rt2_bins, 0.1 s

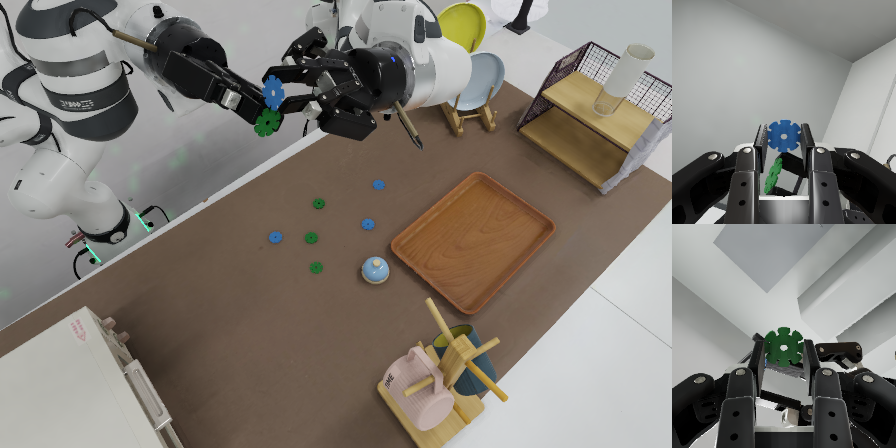R 558 -207 637, 100 6 6, 0 70 -71, 32. L 576 -189 670, 4 -91 41, -91 14 39, 32. Camera 877 -376 957, -42 36 -83, 65 76 -1

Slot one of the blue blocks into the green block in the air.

0 128 128 128 128 128 128 254 128 128 127 128 128 128 255
